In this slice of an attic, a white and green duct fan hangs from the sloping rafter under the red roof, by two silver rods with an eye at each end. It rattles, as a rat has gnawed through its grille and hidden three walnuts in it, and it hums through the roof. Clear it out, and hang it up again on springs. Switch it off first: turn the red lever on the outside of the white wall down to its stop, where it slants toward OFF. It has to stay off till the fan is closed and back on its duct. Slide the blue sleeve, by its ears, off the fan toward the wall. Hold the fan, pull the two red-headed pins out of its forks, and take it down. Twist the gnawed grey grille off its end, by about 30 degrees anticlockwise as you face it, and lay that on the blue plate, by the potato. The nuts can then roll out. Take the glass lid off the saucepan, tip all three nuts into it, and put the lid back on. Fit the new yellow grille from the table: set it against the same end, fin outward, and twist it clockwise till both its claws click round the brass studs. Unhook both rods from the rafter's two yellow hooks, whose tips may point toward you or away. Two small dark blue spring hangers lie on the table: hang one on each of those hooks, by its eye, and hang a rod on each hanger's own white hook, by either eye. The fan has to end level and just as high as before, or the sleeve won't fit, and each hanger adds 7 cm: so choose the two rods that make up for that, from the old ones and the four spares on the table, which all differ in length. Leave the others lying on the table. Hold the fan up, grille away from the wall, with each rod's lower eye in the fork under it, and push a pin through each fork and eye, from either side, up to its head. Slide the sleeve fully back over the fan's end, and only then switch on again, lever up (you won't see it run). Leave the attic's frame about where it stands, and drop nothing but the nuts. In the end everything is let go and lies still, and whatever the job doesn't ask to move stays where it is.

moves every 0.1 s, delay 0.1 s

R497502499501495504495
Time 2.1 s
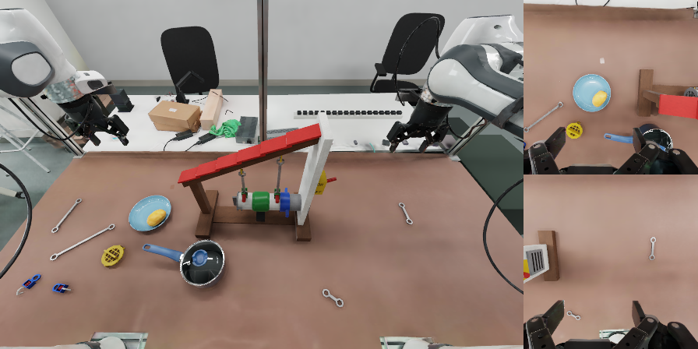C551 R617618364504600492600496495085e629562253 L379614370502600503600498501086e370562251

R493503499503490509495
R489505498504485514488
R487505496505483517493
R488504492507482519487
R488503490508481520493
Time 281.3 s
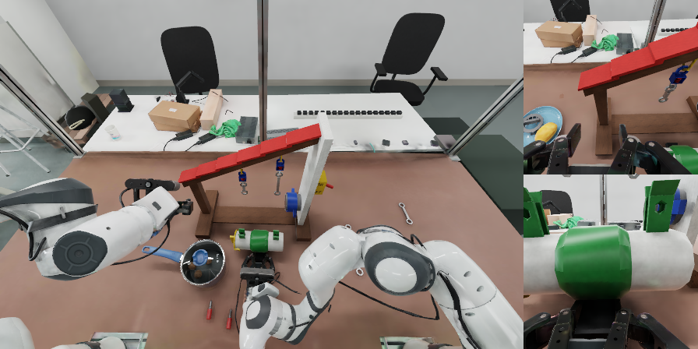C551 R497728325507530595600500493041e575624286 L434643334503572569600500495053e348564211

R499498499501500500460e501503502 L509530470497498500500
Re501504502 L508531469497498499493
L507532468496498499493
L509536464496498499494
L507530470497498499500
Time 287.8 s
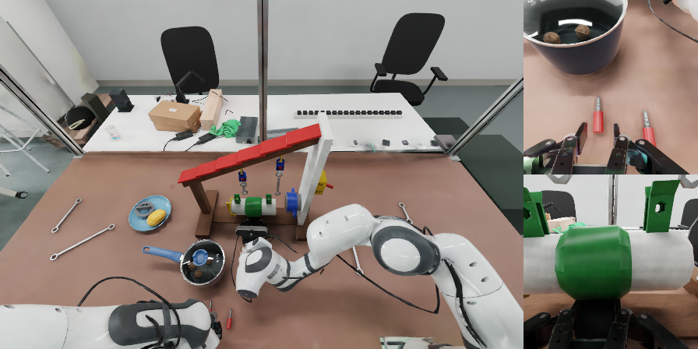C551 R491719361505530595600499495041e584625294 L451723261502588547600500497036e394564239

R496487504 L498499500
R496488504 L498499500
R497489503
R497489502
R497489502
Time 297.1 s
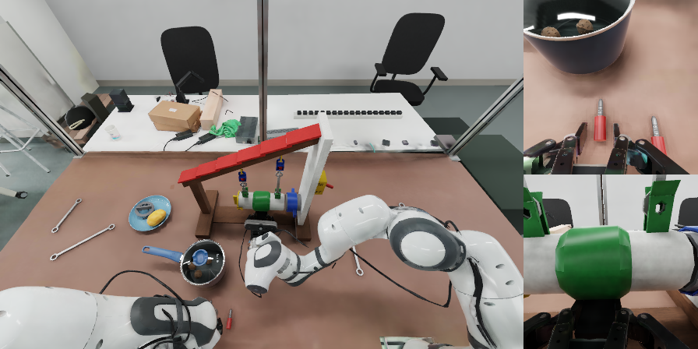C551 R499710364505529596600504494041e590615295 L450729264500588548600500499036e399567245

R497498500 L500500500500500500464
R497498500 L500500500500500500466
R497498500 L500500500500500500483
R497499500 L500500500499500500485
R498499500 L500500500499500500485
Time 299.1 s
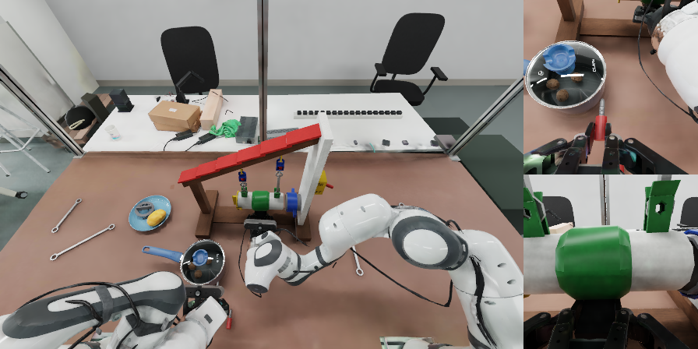C551 R498709363503530595600503495041e591615296 L460695275504587550600497497015e372560224

L514465520501498497490
L518464524501498497490
L515471519
L518473522
L520476525500498498490
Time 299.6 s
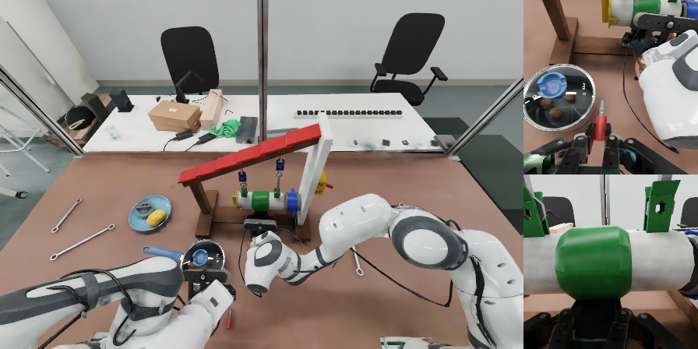C551 R498709364503530595600503495041e591615296 L467684284507585552600494497015e370560223

L524477530
L520484525
L523487527499498499490
L526488528
L530485532499499498490
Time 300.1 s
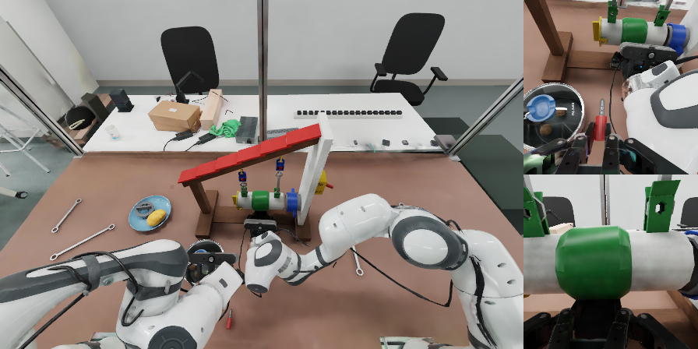C551 R498709364503530595600503495041e591615296 L473676292509584554600491497015e371560225

L525488527
L526487530500499499490
L527485531501499499490
L531482535
L527485529
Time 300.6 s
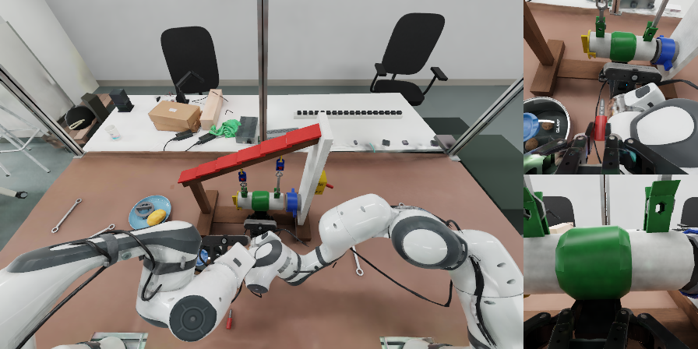C551 R498710363503530595600503496041e591615296 L482671303510584554599490498015e378560231

L528484531501500499490
L529484533501500498490
L531481536502500498490
L526484531
L527485532
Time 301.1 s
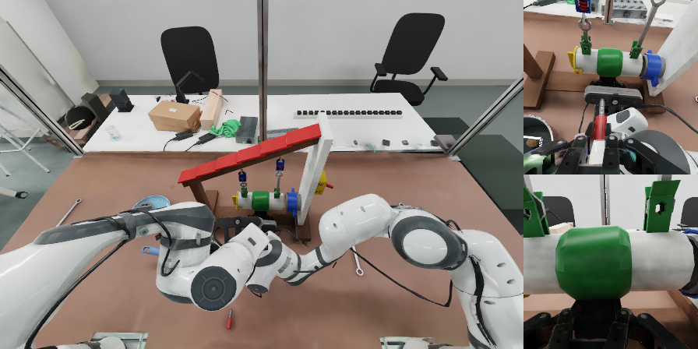C551 R498710363503530595600503496041e591615296 L491665313512583555599488497015e384561237

L529485533502500499490
L533482536502500498490
L528485530
L529497531502499498490
L529508532503500498490
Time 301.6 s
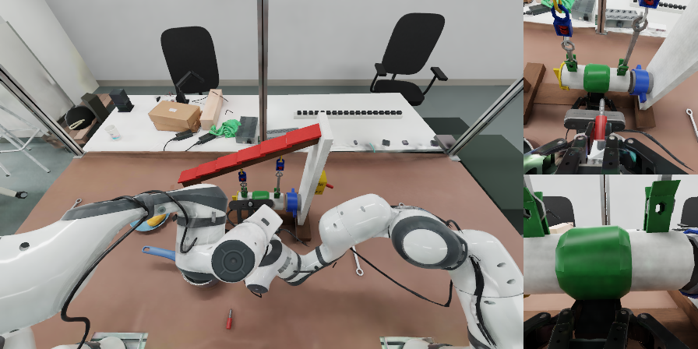C551 R498710363503530595600503496041e591615296 L500660324513581557599486497015e390563243

L532516535503499498490
L528514527501499497490
L529520524501498496490
L528525523502498495490
L529530523502499494490
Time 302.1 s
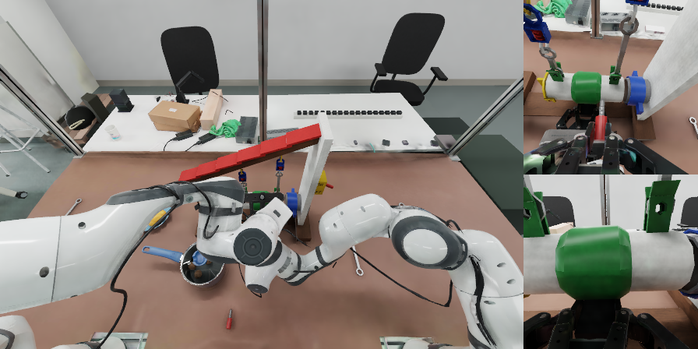C551 R498710363503530595600503496041e591615296 L507666334512580559599488496015e398568252

L525524517501499495490
L523522518501499495490
L521516519501499495490
L520512519501499494490
L518509516501499494490
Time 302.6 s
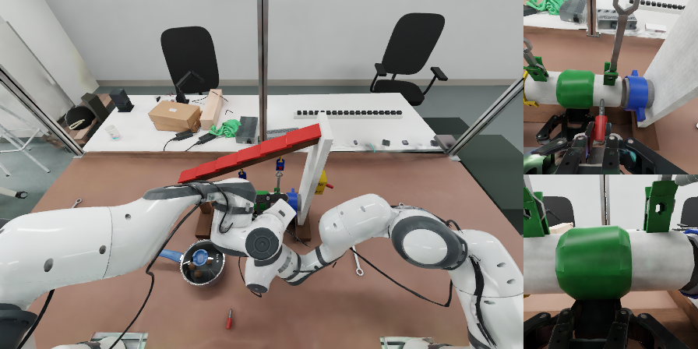C551 R498710364503530595600503495041e591615296 L511677341513579560599488496015e405574259

L516506515501499495490
L515503513501499495490
L514501512500499495490
L513499511500499495490
L512499510500499495490
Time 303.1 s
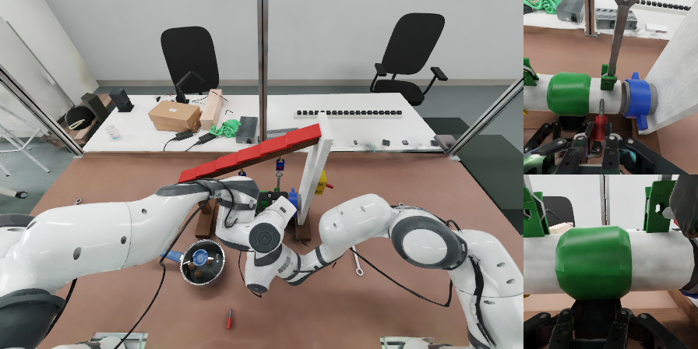C551 R498710364503531595600503495041e591615296 L512681346513578561599487496015e408577262

L512497510500499495490
L512496510500500495490
L512496510500500495490
L511496507500500496490
L510496505500500496490
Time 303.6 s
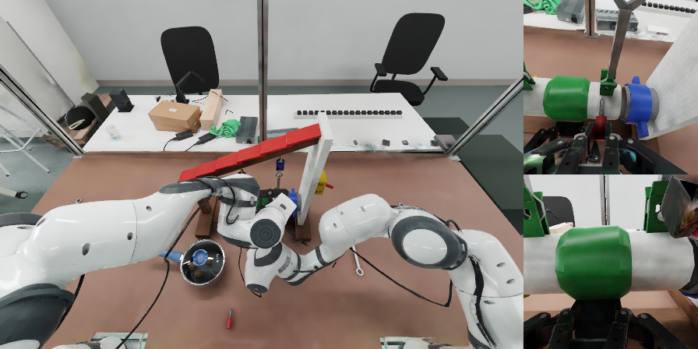C551 R498710364503531595600503495041e591615296 L513682349513578561599486497015e409579264

L510496503500501496490
L510495502500501496490
L510495502500501496490
L510495502500501496490
L509495502500500496490
L509495502500500496490
L508496502500500497490
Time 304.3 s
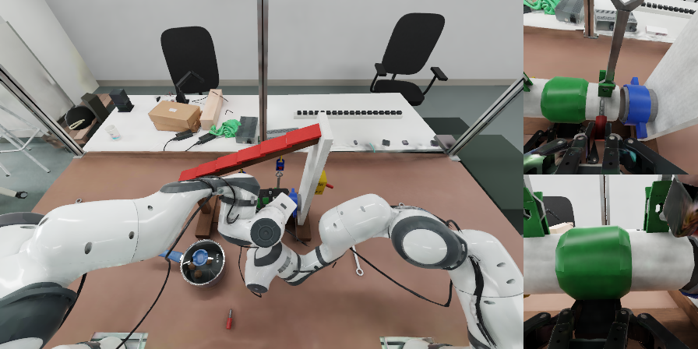C551 R498710364503531595600503495041e591615296 L514682350514578561599486496015e410579264

L507497502500500497490
L507497501
L506497501
L506497501
L506497501
L506497501
L506497501
L505498501
L504499501
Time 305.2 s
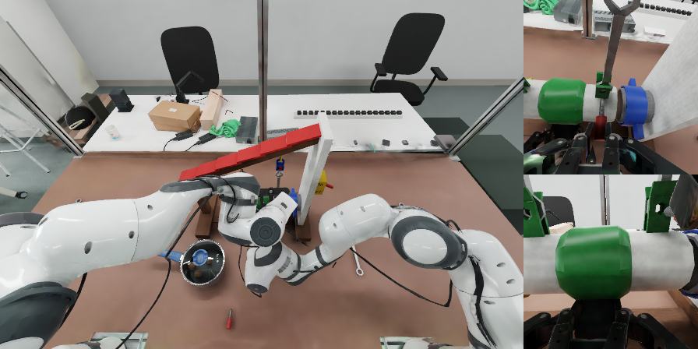C551 R498710364503531595600503495041e591615296 L515681350515578561599484496015e410579264

L503500500
hold
hold
hold
hold
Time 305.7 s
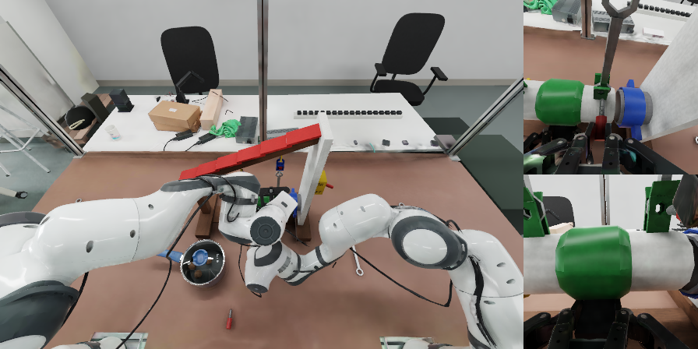C551 R498710364503530595600503495041e591615296 L516681351516577561598483496015e410579264

hold
hold
hold
hold
hold
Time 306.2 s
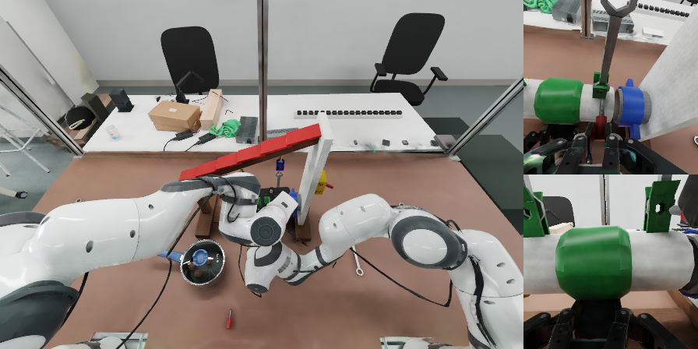C551 R498710364503530595600503495041e591615296 L516681350516578561598483496015e410579264

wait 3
L498500501502501500490
L496499502504501499490
L496500504503501499490
L496501504
L495501505
L495501507
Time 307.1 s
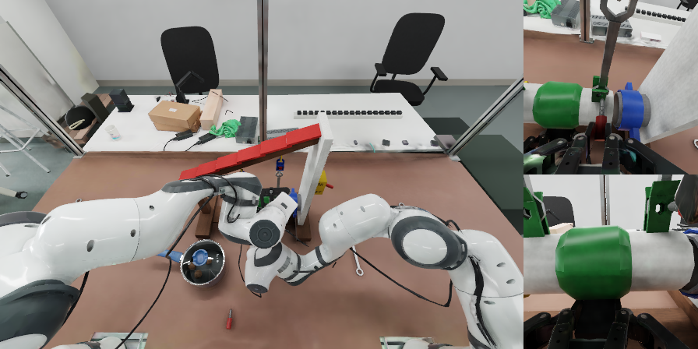C551 R498710364503530595600503495041e591615296 L516680351517575563598482495015e410580265

L496501508
L498501508
L499500506
L500500504
L501500503
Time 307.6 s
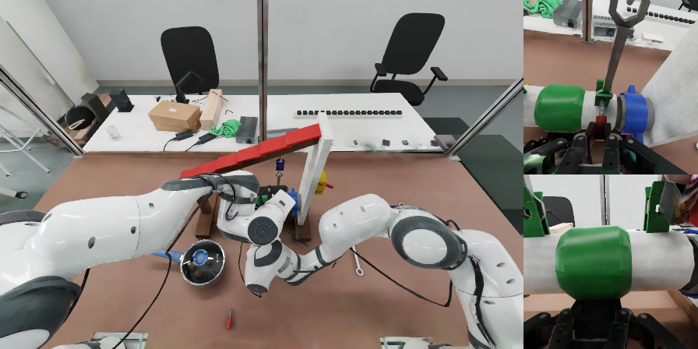C551 R498710364503530595600503495041e591615296 L515681353517576563598482496015e409580265

L501499503
L501499503
L501499503
L501500502
L501500502
L500500502
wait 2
L501499505
L501499509
L501498511499501501490
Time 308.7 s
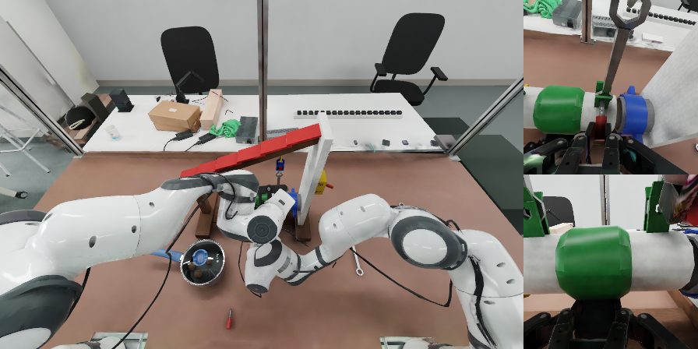C551 R498710364503530595600503495041e591615296 L515681354517575563598481496015e410580266

L501499512
L501499510
L501499509
L501499508497501500490
L501499508497501500490
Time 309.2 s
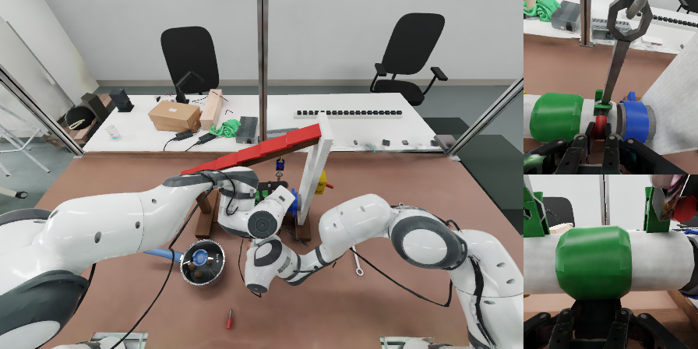C551 R498709364504530595600503495041e591615296 L515680358517575564598482495015e410581267

L501499508497500500490
L501500505
L501500502
hold
hold
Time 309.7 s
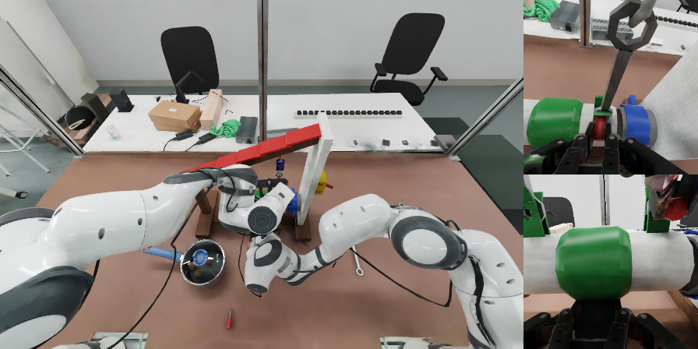C551 R498709364504530595600503495041e591615296 L515680361517575564598482495015e410582268

hold
hold
hold
hold
hold
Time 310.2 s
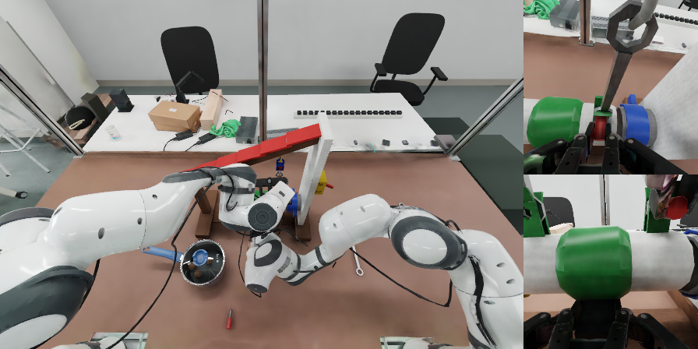C551 R498709364504530595600503495041e591615296 L515680361517576562598482495015e410582269

hold
L500500499500500500521
L500499499500500500521
L500499499500500500521
L500500499500500500511
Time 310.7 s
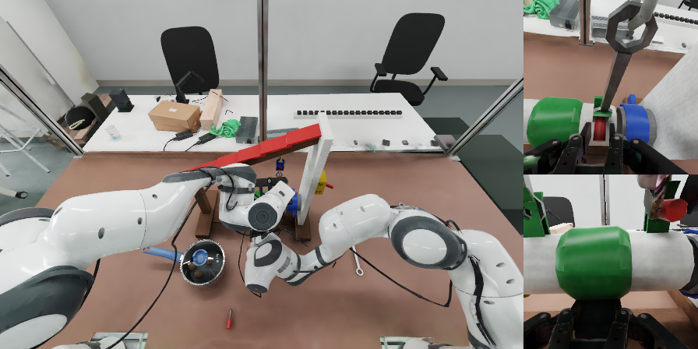C551 R498710364504530595600503495041e591615296 L515680361517576562598482495031e410582269

L499501499
L499502498
L499502498
L499502498
L499502498
L499502498
L499502498
L497492490
L495482482
L490468470
L483457461500500502500
L473447449499499503500
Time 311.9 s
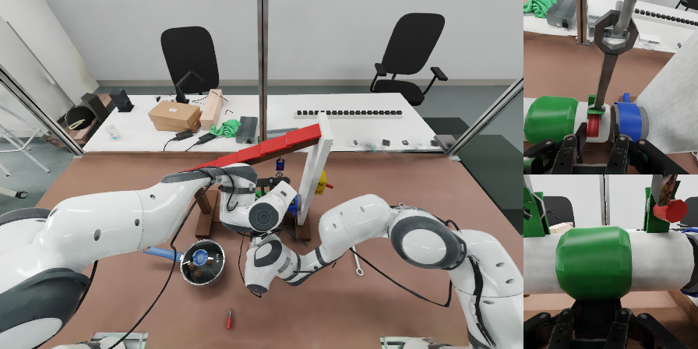C551 R498710363504530595600503495041e591615296 L517678359519577561598480495036e410582268

L465443441499499504500
L466457453499499504500
L463459451499499505500
L461461450499499505500
L462466448499499505500
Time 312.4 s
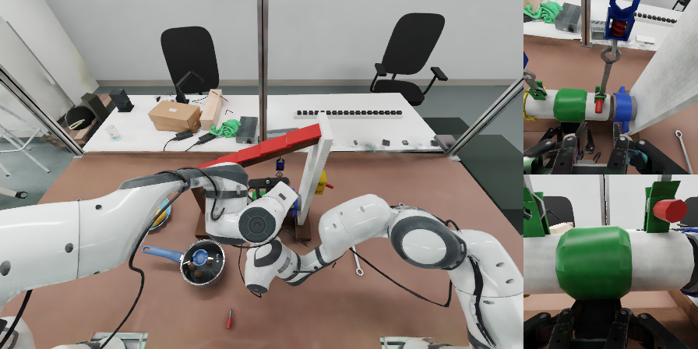C551 R498710363504530595600503495041e591615296 L513659342518578560598482495036e400570255

L463468448499499504500
L463472448499498504500
L468481462500498504500
L467488462500498504500
L467494460499499503500
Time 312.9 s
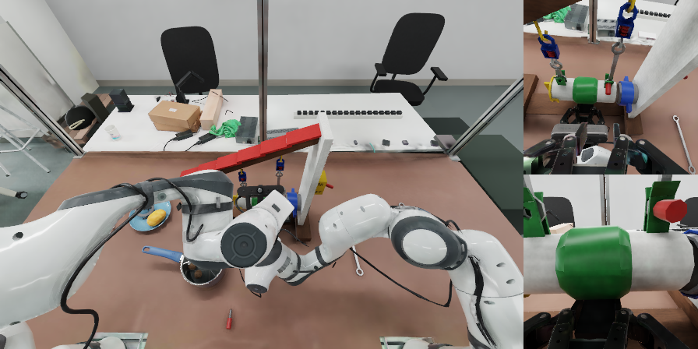C551 R498709364504530595600503495041e591615296 L506649326515580558599485495036e390564243

L466497455499499503500
L469497464500499503500
L467500463500498503500
L467504461500498503500
L465508456500498503500
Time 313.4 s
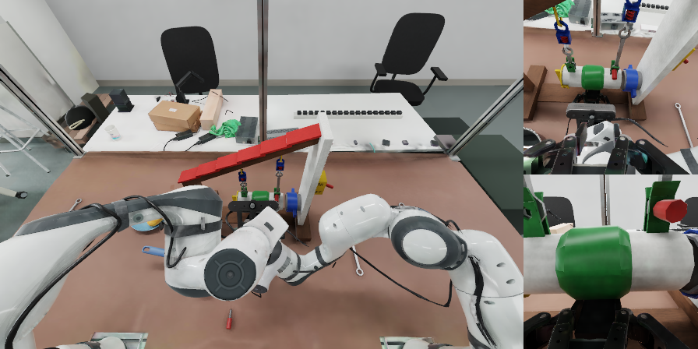C551 R498710364503530595600503495041e591615296 L501649314514582556599487494036e384561236

L469507465501497502500
L468508464501497502500
L467510463501496501500
L466514459500496501500
L469510468501495501500
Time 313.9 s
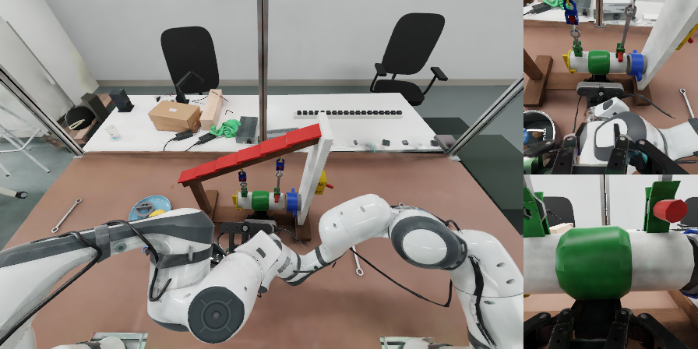C551 R498710364503530595600503495041e591615296 L495654301512583554599490492036e379560231

L468513468501495501500
L468515467501495501500
L467520463500496501500
L471515471501496500500
L471518473501496500500
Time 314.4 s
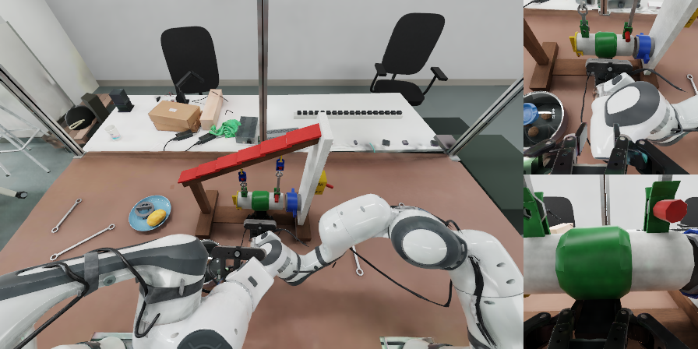C551 R498710364503530595600503495041e591615296 L490661288510585552599493493036e376560226

L471520474501495500500
L471526470501496500500
L475520477501496499500
L476523477501496499500
L478526479501497499500
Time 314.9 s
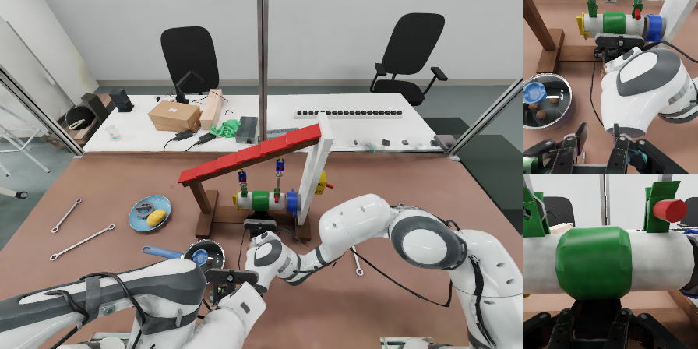C551 R498710364503530595600503495041e591615296 L484670278507586551600496494036e374560224

L478532478501497499500
L481526483502497498500
L482530484502497499500
L484534484502498499500
L485540483
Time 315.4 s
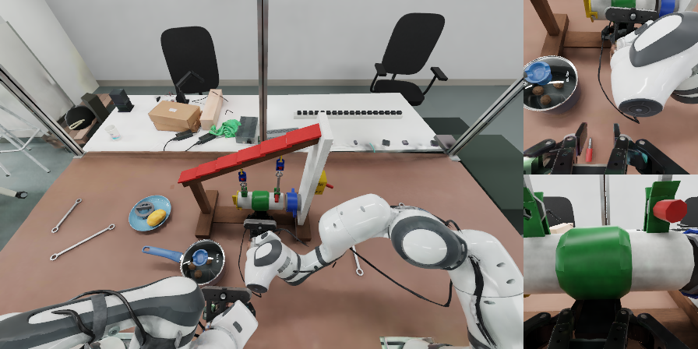C551 R498710364503530595600503495041e591615296 L479680270505587550600497495036e375560224

L488534487501499499500
L488536486
L488538486501499500500
L487542483
L488535486
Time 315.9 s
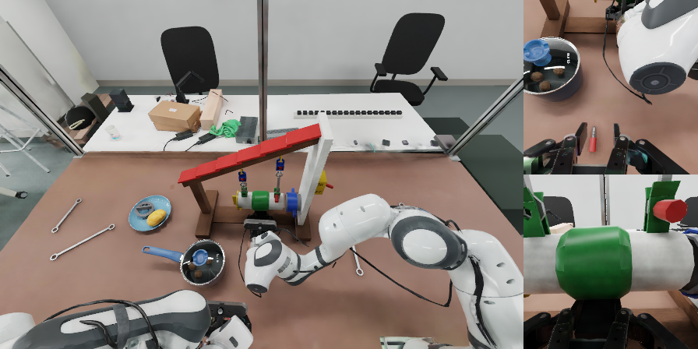C551 R498710364503530595600503495041e591615296 L476692263504587549600498496036e380560226

L488537485500499500500
L488538485
L487542483500499500500
L488534486
L488536485
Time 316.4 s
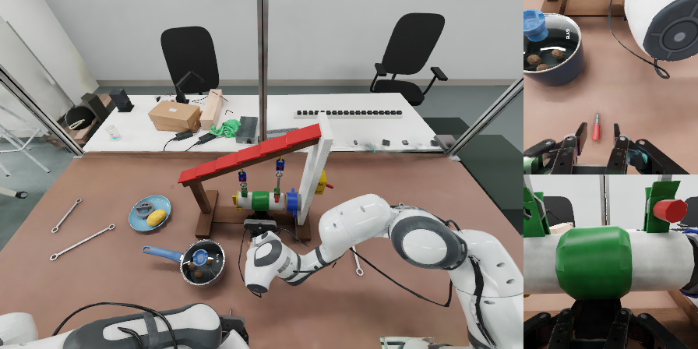C551 R498710364503530595600503495041e591615296 L473704257502588548600500496036e388562231

L489533488
L490532489501499499500
L491529489
L494525495
L497521501
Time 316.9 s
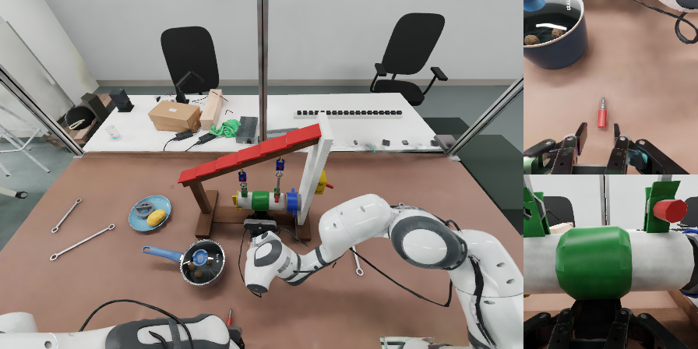C551 R498710364503530595600503495041e591615296 L469715252500588547600502496036e396565236

L499517506
L499514509
L498513509
L498510508
L498510507e507505511
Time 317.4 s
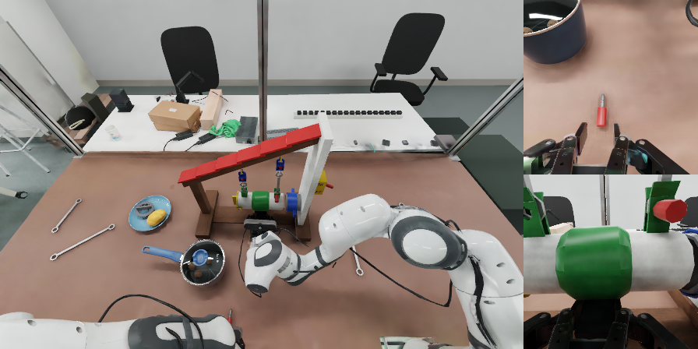C551 R498710364503530595600503495041e591615296 L469720252500589547600502496036e401567240

L498510507
L498510508
L497508507
L497506505
L497504504
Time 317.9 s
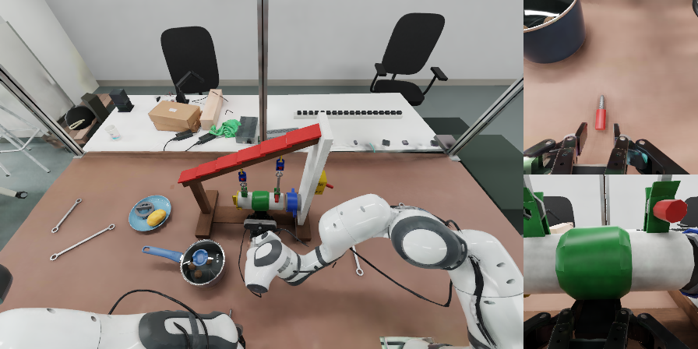C551 R498710364503530595600503495041e591615296 L470723253500589546600502496036e403568242

L497503504502500498500
L497502504502500498500
L496502503
L496502503
L497501503
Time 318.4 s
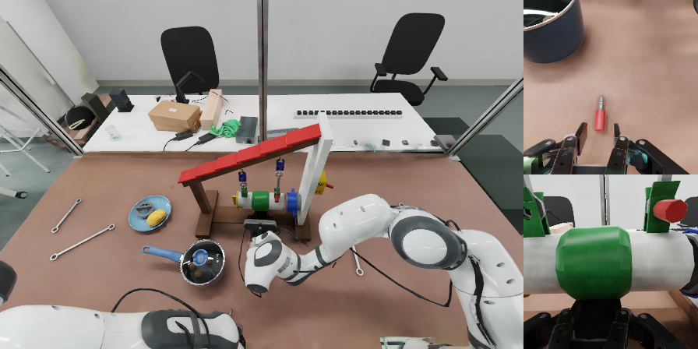C551 R498710364503530595600503495041e591615296 L470723254500589546600502496036e404569243

L497501502
L497501502
L497501502
L496501503
L496501503
L496502502
L496502502
L496502501
L496501501
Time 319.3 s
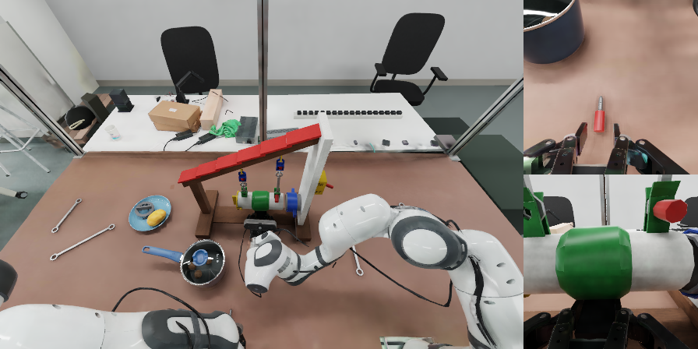C551 R498710364503530595600503495041e591615296 L470723254501588547600501496036e404569243

L496501501
L496504503
L496508505
L496511506
L496513507501500499500
L497512507
L499511507
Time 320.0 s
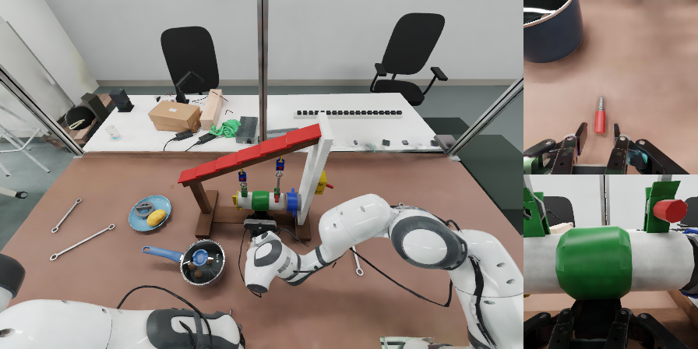C551 R498710364503530595600503495041e591615296 L470725255502588547600501495036e405569244

L500511507501501500500
L500510507
L499508507
L499505506
L499503505
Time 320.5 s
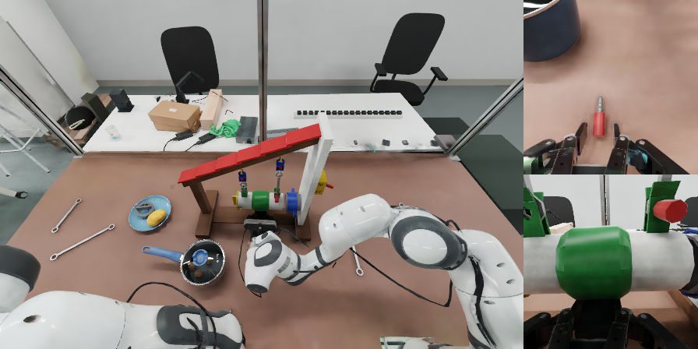C551 R498710364503530595600503495041e591615296 L470728256502588547600501494036e408571247

L499501505
L499501505
L498501505
L498501504
L498501504
L498501504
L498501504
L498501504
L498501504
L497501503
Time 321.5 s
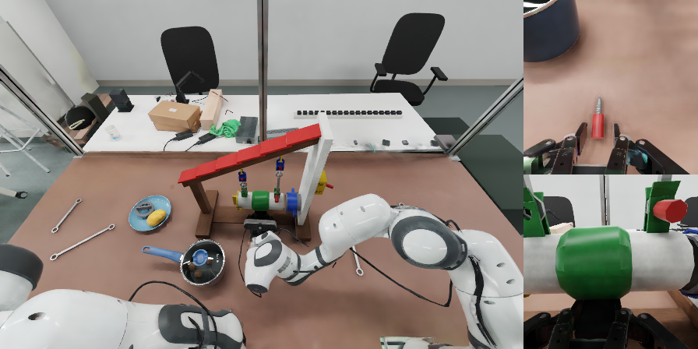C551 R498710364503530595600503495041e591615296 L470728256502588547600500494036e408572247

L498501501
hold
hold
hold
L499499500500500500464
L499499500500500500464
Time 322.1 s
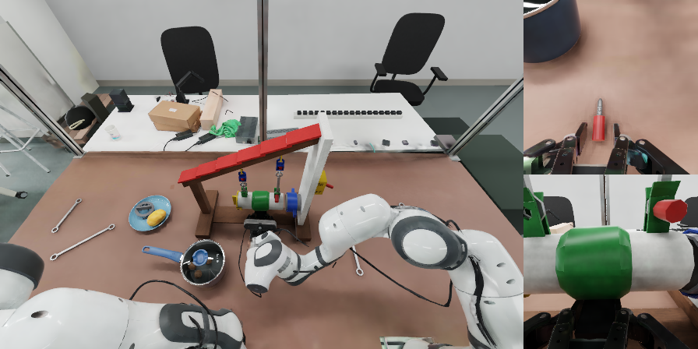C551 R498710364503530595600503495041e591615296 L470729257502588547600500494036e408572248

L499499500500500500466
L499499500500500500483
L499499499500500500485
L499499499500500500485
L499499499500500500485
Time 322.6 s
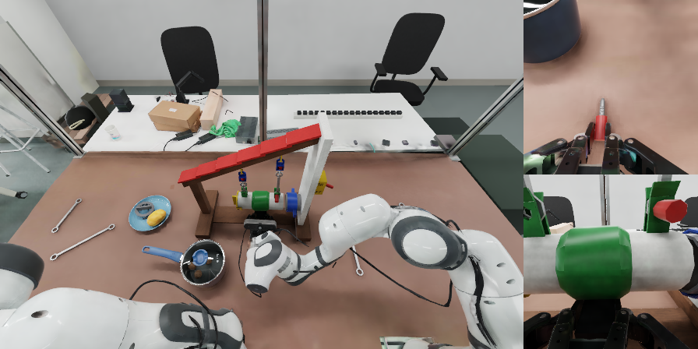C551 R498710364503530595600503495041e591615296 L470729257502588548600500494015e407571247

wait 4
L499485500
L499470501
L500448508501500500490
L500429516
L499415525504502499490
L495432523504502498490
L492432525504502498490
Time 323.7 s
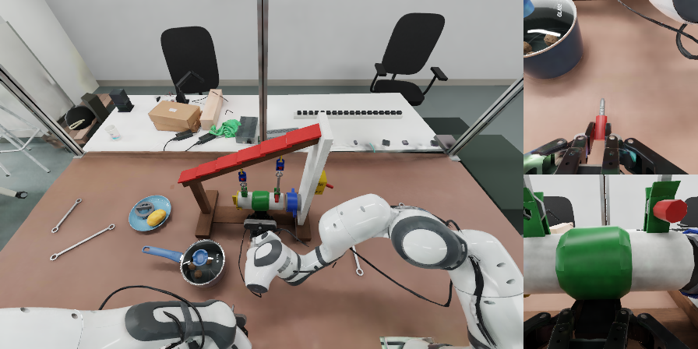C551 R498710364503530595600503495041e591615296 L473713260501588548600501496015e397566239

L491437528503502499490
L493434534
L496434547503501500490
L496436557503501500490
L496448556503500501490
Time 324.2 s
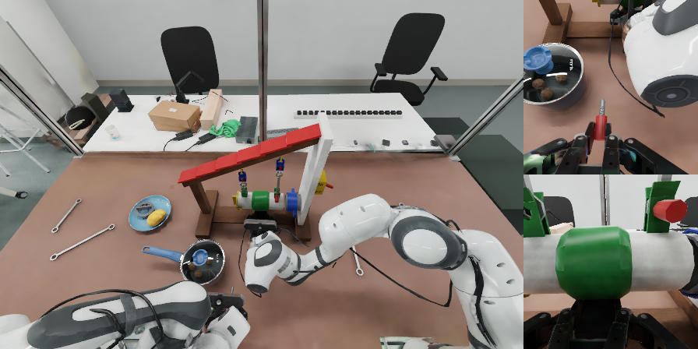C551 R498710364503530595600503495041e591615296 L473691272503586551600499495015e380560227

L498458552
L501467547501500502490
L502477533
L502478533
L503478535500501502490
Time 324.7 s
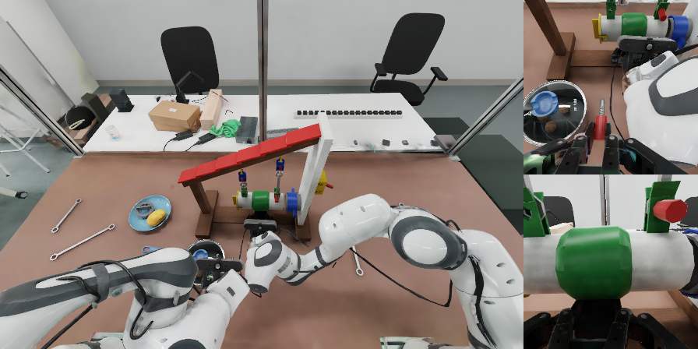C551 R498710364503530595600503495041e591615296 L474677290503584555600498496015e375560225

L504476541
L503480535500501502490
L504480538
L505480539501501502490
L507478544
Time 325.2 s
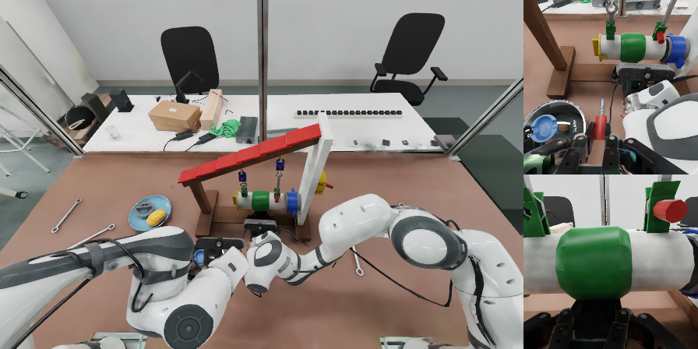C551 R498710364503530595600503495041e591615296 L474670302504583556600498497015e375560226

L507483538500501503490
L508484541500501503490
L508484543501502503490
L509482548501502503490
L508486541501502503490
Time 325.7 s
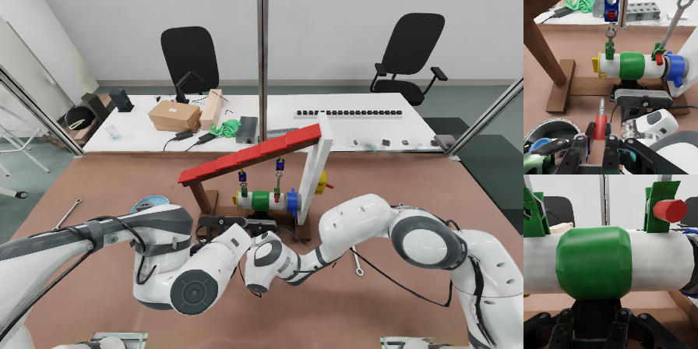C551 R498710364503530595600503495041e591615296 L476664313503582557600498497015e376560229

L508495544501502503490
L508505547502502503490
L509512552502502503490
L509511542501502502490
L511521538
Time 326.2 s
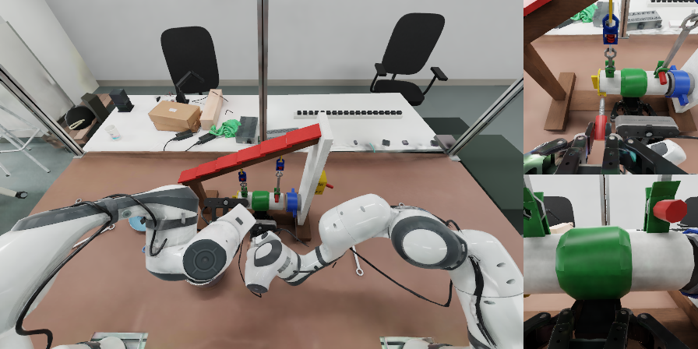C551 R498710364503530595600503495041e591615296 L476662328501581559600500498015e381561236

L512528534501502500490
L512535534
L511529527
L511526529501501498490
L511521530
